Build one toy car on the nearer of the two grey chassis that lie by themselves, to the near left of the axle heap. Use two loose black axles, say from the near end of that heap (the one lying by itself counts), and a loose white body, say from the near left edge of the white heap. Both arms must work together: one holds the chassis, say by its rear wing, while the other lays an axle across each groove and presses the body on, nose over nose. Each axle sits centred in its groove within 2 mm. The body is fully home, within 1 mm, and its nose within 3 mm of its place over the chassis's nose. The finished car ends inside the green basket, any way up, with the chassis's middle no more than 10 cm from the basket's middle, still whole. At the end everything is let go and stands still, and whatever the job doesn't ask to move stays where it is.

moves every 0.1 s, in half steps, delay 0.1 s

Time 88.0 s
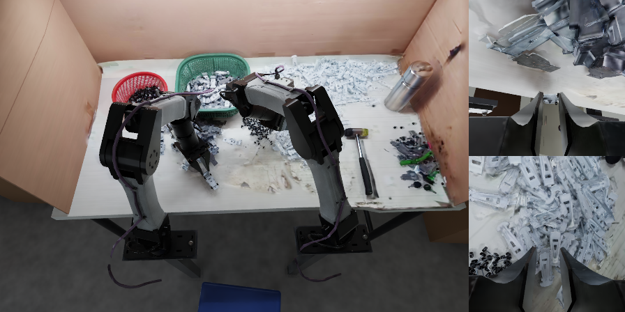C562 R539700384572562533563462433027 L472709346515596476582501558018

R521526481489500484500
R518522480489500486500
R513510485494500491500
R508498490497500495500
R505494493
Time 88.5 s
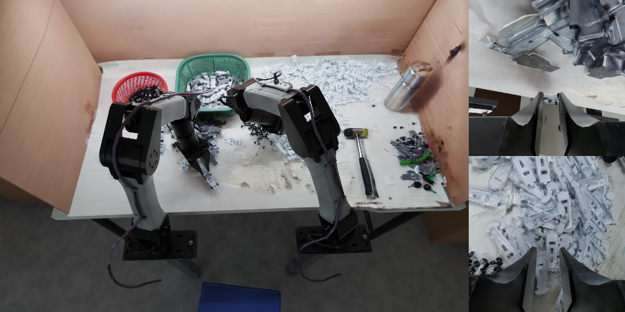C562 R541704383575559531561456434027 L472709346515596476582501558018

R503494495
R501496496
R499496496
hold
hold
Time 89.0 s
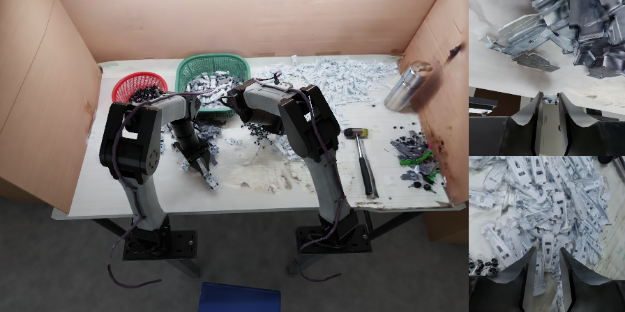C562 R542704382576558530561454435027 L472709346515596476582501558018

hold
hold
R504506499505502503500
R507514496507504505500
R506514499509502506500
R502510508514502509500
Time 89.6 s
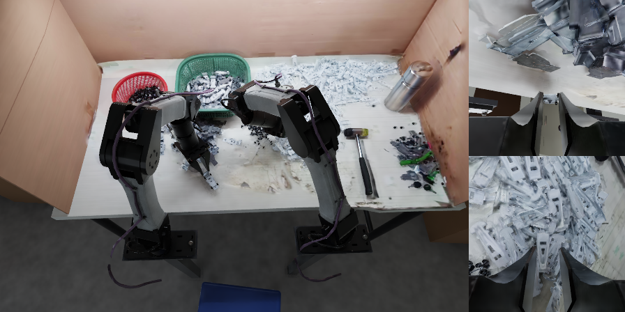C562 R544705380577557528559452436027 L472709346515596476582501558018

R497506515517502511500
R498502519519504512500
R496496519519504512500
R498498519517504511500
R500502518515502511500
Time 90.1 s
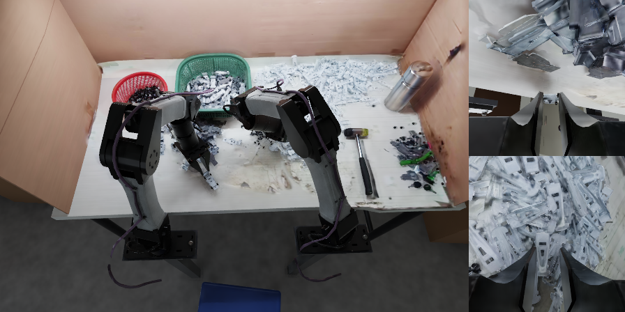C562 R545709378577557528559452435027 L472709346515596476582501558018

R498500519515502511500
R497500517514502509500
R495498517512502510500
R495498517510502510500
R495500517510502510500
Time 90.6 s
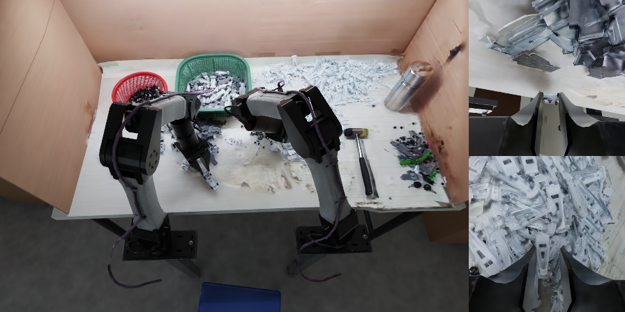C562 R545709378577557529559454434026 L472709346515596476582501558018

R495500517510502510500
R495498515510502510500
R492498512507500507500
R491498506503500505500
R493498504
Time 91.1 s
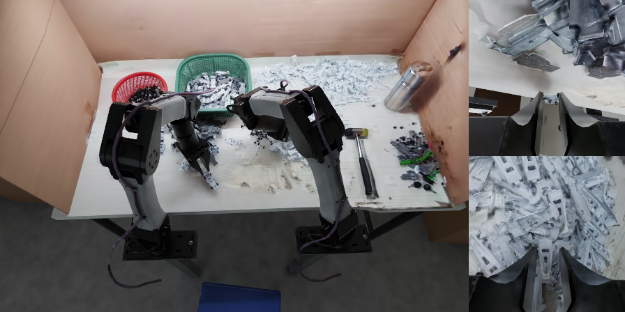C562 R546709380576557531559458431026 L472709346515596476582501558018

R493498504
R493498504
R493498504
R495500503
R496500503
R496498503
R496500503
R496500503
R496500503
R496500503
R496500503
R496500503
R496498503
hold
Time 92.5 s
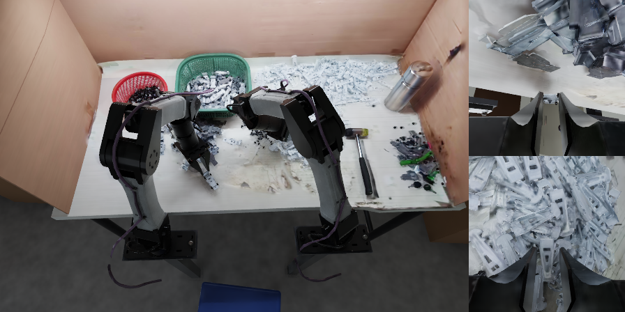C562 R545709380575559531560460431026 L472709346515596476582501558018

hold
R507498493
R507498493
R507498493
R501486496500498498500
R495476497504496501500
R497476496
R499480496
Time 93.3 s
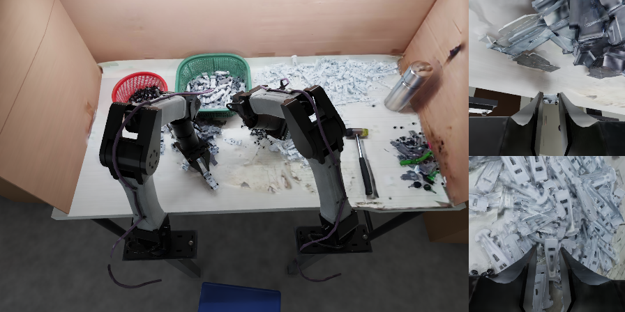C562 R544708382573560532561463430026 L472709346515596476582501558018

R503492493
R504500491
R504502491
R504502491497498495500
R504502491
R502502491
R503500493
R503500495
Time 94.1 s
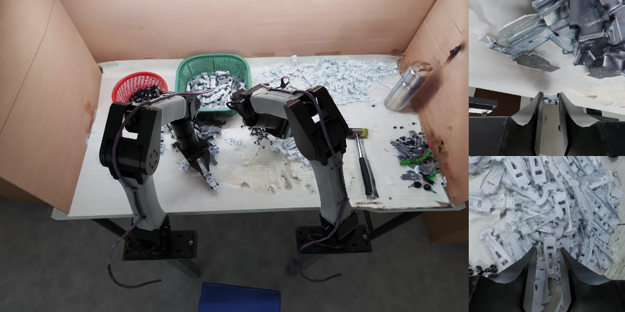C562 R543706382573560534562465430026 L472709346515596476582501558018

R505498497
R505498497
R505498497
R505500497
hold
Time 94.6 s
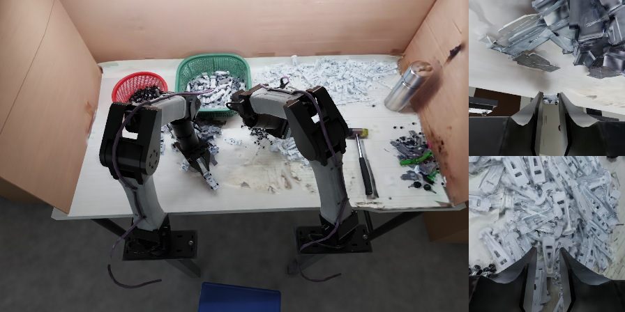C562 R544706381573559534562464430026 L472709346515596476582501558018

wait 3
R502506500498502500500
R506512499496502499500
R506512501
R506516501
R508520498493502497500
R508522498493502497500
R508524498493502497500
R508524498493502497500
R507524496493502497500
R505524497493502497500
R505524497493502497500
R506520499495502497500
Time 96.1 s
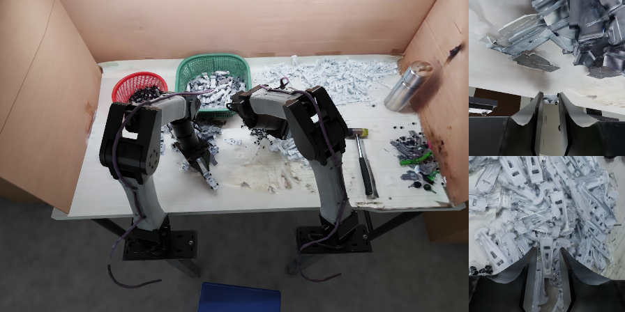C562 R544707381574558533561462431026 L472709346515596476582501558018

R502510500
hold
hold
hold
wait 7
R498498502500500502480
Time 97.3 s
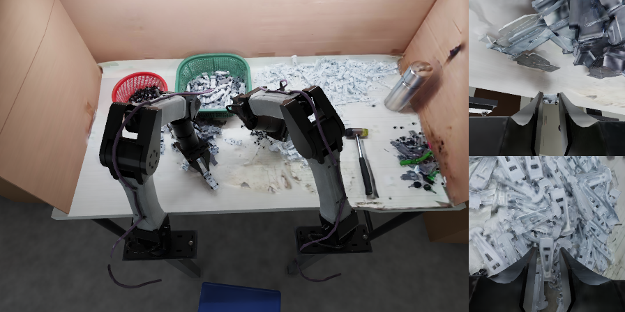C562 R545709380575558531560459431026 L472709346515596476582501558018

R498498502500500502480
R498500502500500502489
R498500502500500502492
R498500502500500502492
R498500500500500502492
R497494496
R498486490
R498470488
R497456484
R497420484
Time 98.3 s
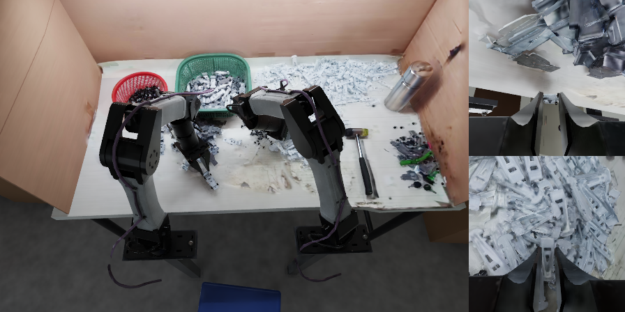C562 R545709380575558531560459431014 L472709346515596476582501558018

R497388484
R490378480501492504490
R478388474502486508490
R461424457498472511490
R439454449497460513490
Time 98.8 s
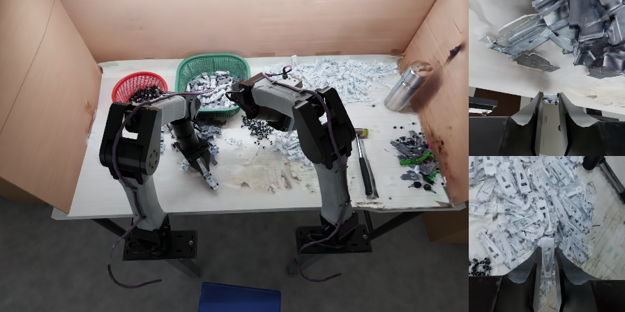C562 R544693380573559534562462431014 L472709346515596476582501558018

R427480443495450517490
R418496447498448521490
R414500456501446524490
R407500464504446528490
R405500464504444530490
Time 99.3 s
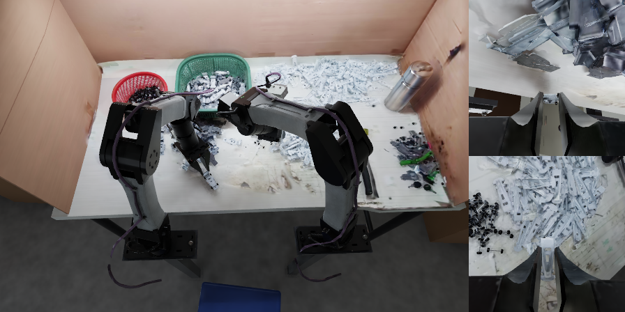C562 R532690369557565550581465454014 L472709346515596476582501558018

R403498465506444529490
R401498463506444531490
R399498464506444531490
R397496464504444532490
R394494462505444534490
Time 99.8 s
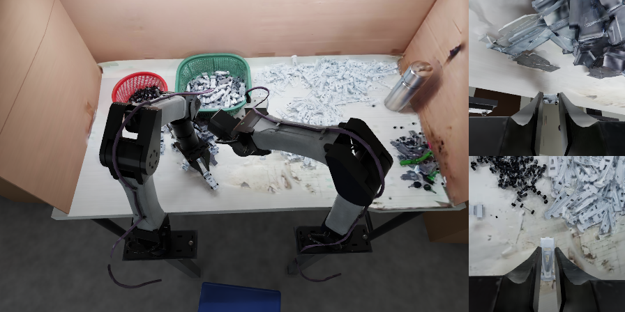C562 R518691360530571564595475483014 L472709346515596476582501558018

R392492461505442534490
R392492459505442534490
R392488459505440536490
R389486457505440536490
R387484456506440538490
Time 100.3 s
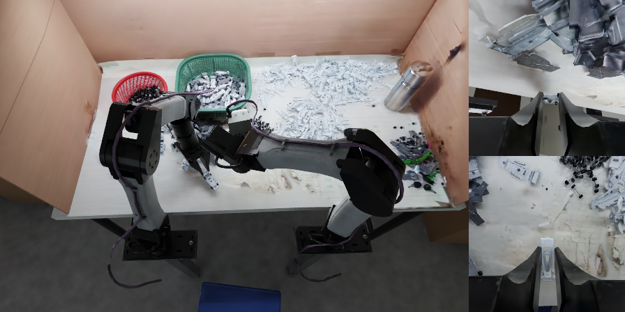C562 R504694352500574567598486515014 L472709346515596476582501558018

R383480455506440540490
R387482456506442538490
R391480457505446536490
R414476471506460531490
R424482477506466527490
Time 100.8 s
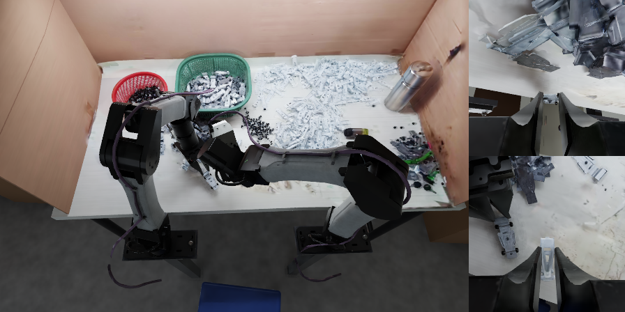C562 R490696344473574562590498543014 L472709346515596476582501558018

R430492480505470524490
R439494482504476520490
R445506483503480514490
R452514485500484510490
R453512489500486510490
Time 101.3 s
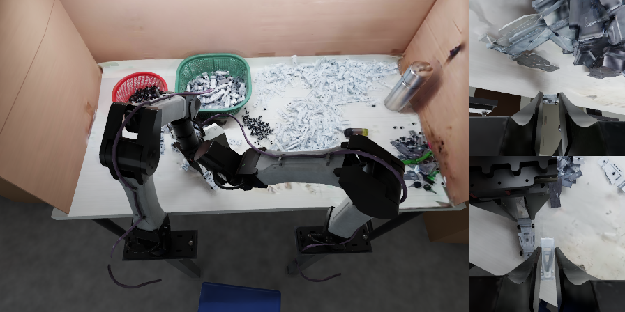C562 R484697343465573559586501551014 L472709346515596476582501558018

R453500491502486512490
R452492494503486516490
R448488494503488516490
R446490495503488516490
R446492495503488514490
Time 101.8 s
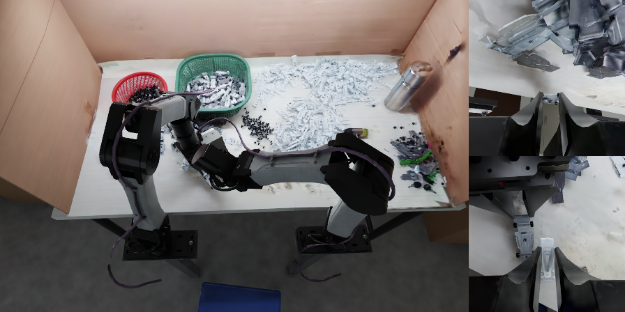C562 R484702342467576556585498552014 L472709346515596476582501558018

R446490495503488516490
R446482495504488518490
R448478496504490520490
R448474496504490520490
R450474496504490520490
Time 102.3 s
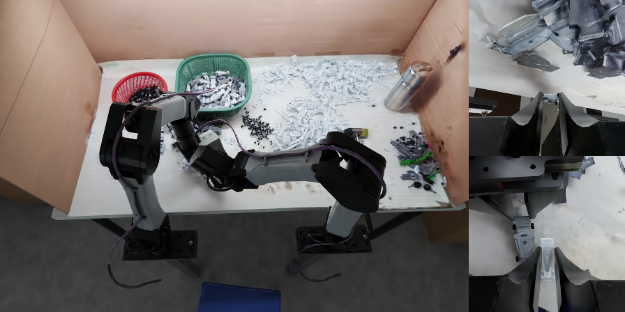C562 R484705342469577556585496553014 L472709346515596476582501558018

R452474494504490520490
R454476493504490520490
R456478497506490517490
R465480501505494515490
R476482505504496511490
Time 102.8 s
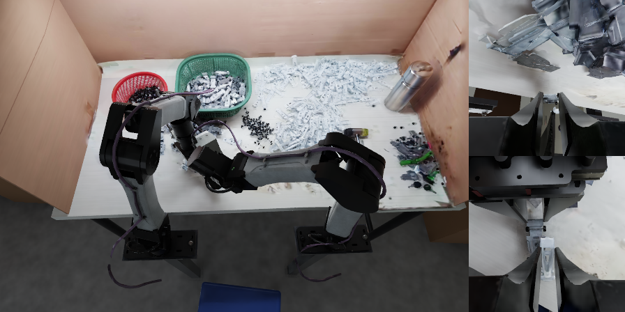C562 R480704341463575555583500556014 L472709346515596476582501558018

R486488503502498508490
R492492502
R498494500
R500496502
R502496502
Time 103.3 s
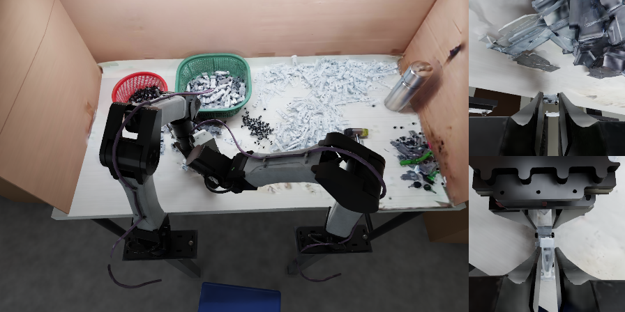C562 R477702342459573555582503557014 L472709346515596476582501558018

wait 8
R500504500
R496508499499500496490
R496510499
R496516499
R501530496498500490490
R505534495498500490490
R505534495498500490490
R507534494498500490490
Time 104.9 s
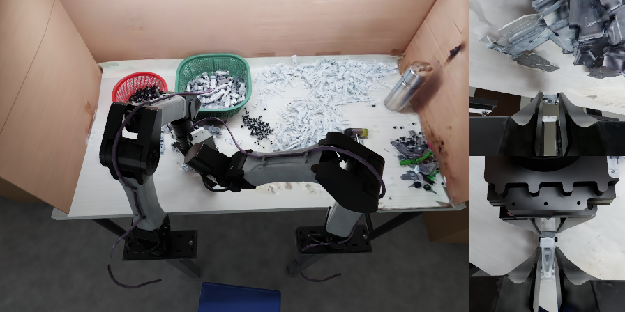C562 R475701342458572555582504557014 L472709346515596476582501558018

R505532495498500490490
R505532495498500490490
R505526495498500492490
R504514497
R502504500
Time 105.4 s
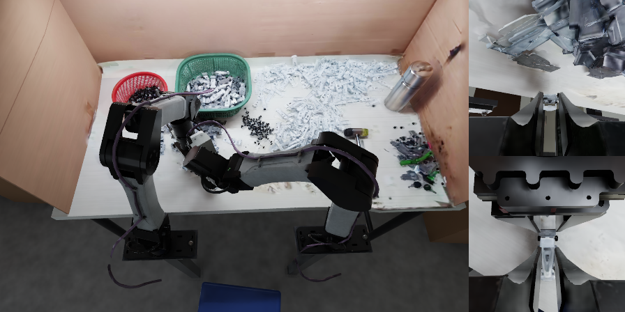C562 R476704342461574554582502557014 L472709346515596476582501558018

R502504500
R502504500
hold
hold
hold
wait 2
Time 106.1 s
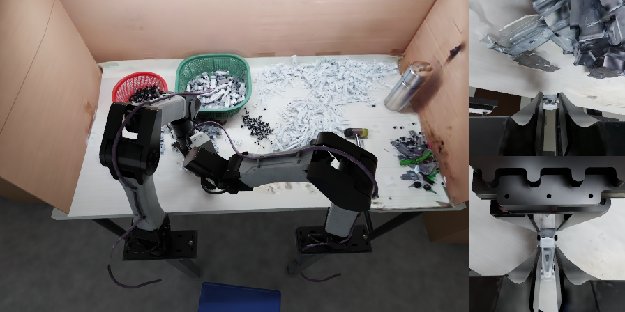C562 R476705342461574555582501557014 L472709346515596476582502558018

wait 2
R502502500
R500506500500500498490
R500512500
R500516500499500494490
R500516500
R500516500
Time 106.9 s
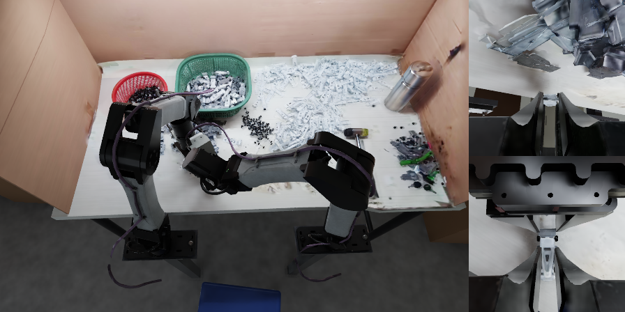C562 R476706341462575554582500557014 L472709346515596476582501558018

R502510500
R502510500
R502510500
R502508500
R502508500
R502508500
R502508500
R502508498
R504506497
R504506497 L501498496
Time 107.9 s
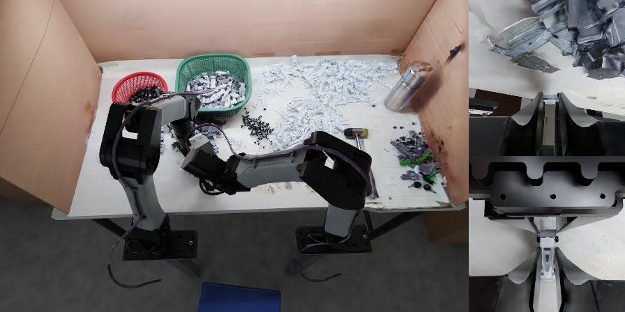C562 R476707342463575555582499557014 L472709346515596477582501557018

R504504497 L501498496
R504504497 L501498496
R504504497 L501498496
R504504497 L501498496
R503504495 L501498496
R504504497 L501498496
R504504497
R504504497
R504506497
R504506497
R504506497
R504506497
R504506497
R504506497
R504506497
R504506497
R504506497
R504506497
R504506497
R504506499
R504504499
R504504499
R504504497
R502500500 L502498500500500498517
R500494502 L502498500500500498517
R498490502 L500498500500500500514
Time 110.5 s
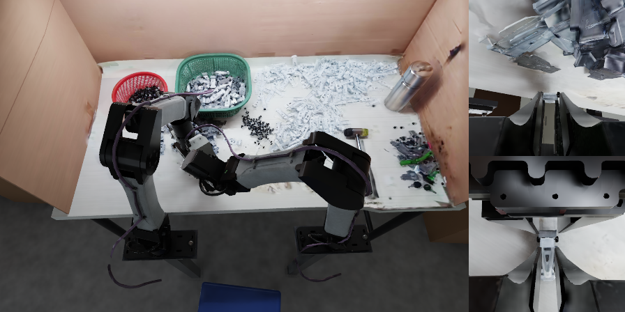C562 R476709341464576554582498558014 L472709345516595475581501558027

R491470506503502505490 L492504510505502505500
R484456511506502509490 L480496524508502509500
R482452512506502511490 L472484532508502509500
R480446512507502513490 L452470536508502509500
R476440513507502513490 L434462536508504509500
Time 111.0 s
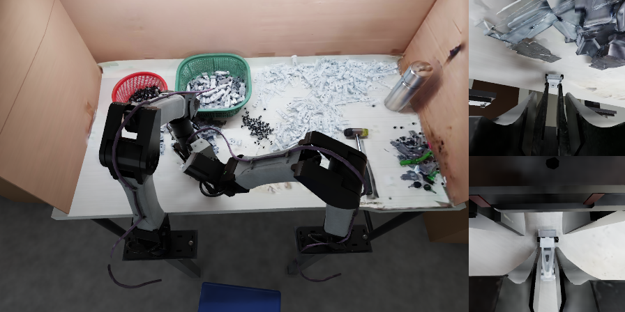C562 R479712340467579552581496558014 L472706345519594473580501559034

R474434513509502514490 L417462521506506509500
R474430513509502514490 L413462512506508509500
R475426515509502514490 L415466505506510509500
R475426515509502514490 L440476506506512509500
R473424516509502516490 L448482506506512509500
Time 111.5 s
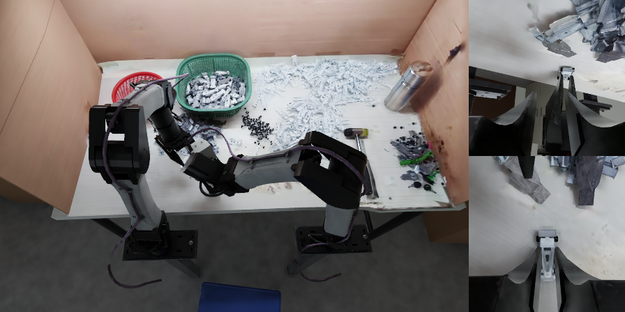C562 R479712340468580551581495558014 L460699348521594475579499562034

R471422516509502516490 L450486506504510509500
R471420516510502518490 L449484508506508509500
R469418517510502518490 L449484510506506509500
R467418517510502520490 L455486511506508509500
R465416517510502520490 L461490510506508509500
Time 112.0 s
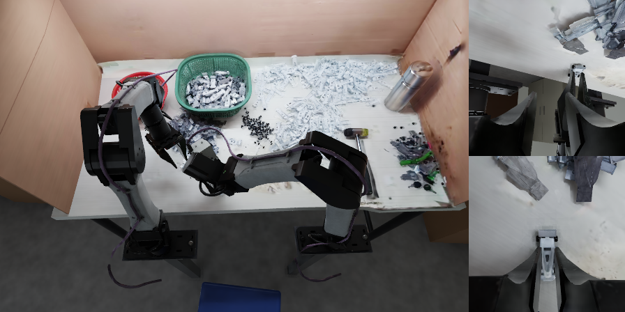C562 R480712339470581551581494558014 L454696348521594474579499561034

R463416518511502522490 L461492510506508509500
R463414520511502522490 L463492510506508509500
R461414520511502522490 L462490512506506511500
R461414520511502522490 L466492511506506511500
R459414521511502524490 L469496510506506511500
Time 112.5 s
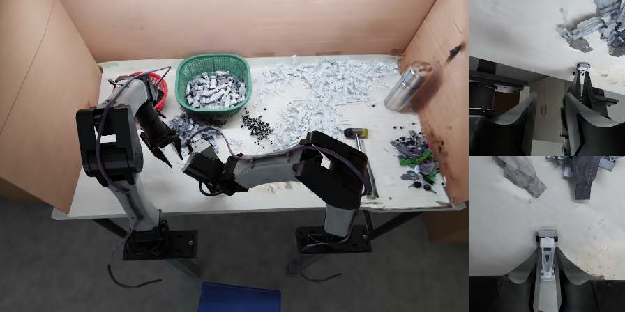C562 R481711339471581550581493558014 L451695348522594474580498560034

R459414521511502524490 L474498511506506511500
R465424517511502522490 L476498511506506511500
R478448513509502514490 L476498513506506511500
R493480507505502505490 L478498513506506511500
R501500506 L482498512506504509500
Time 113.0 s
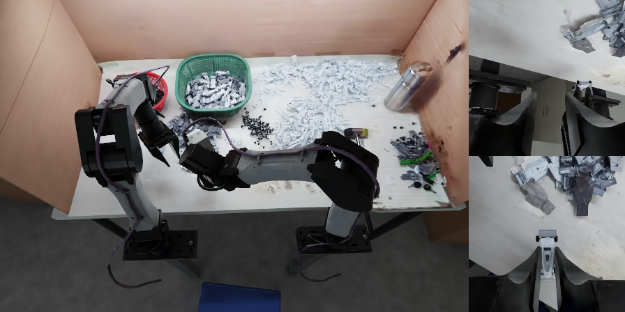C562 R476701341463576554582499558014 L450694348520595474581499559034

R501502504 L487500507503502505500
R501502504 L493502504
R501502504 L496502503
hold
hold
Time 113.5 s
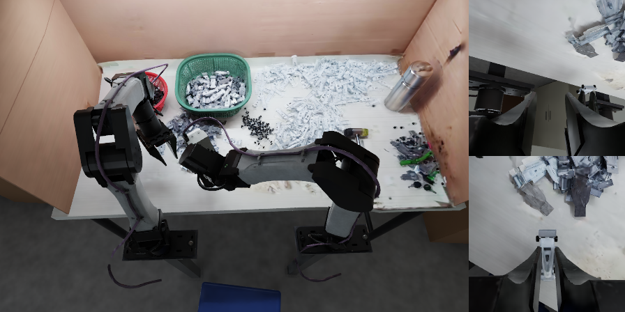C562 R476700342463575555582499557014 L447694349516595475581501558034

hold
R498504500
R498504498
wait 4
R501476536
R507452574500500502490
R511432604
R524432616500496498490
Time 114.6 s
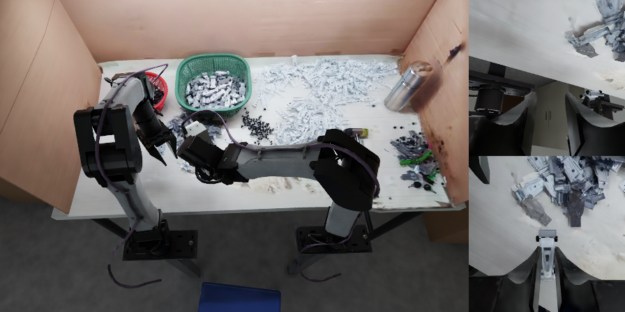C562 R474695348462573557583500555014 L447694349516595475581501558034

R525450593498490492490
R521472571496486491490
R520490559491484487490
R521496563492486489490
R520494569492486491490
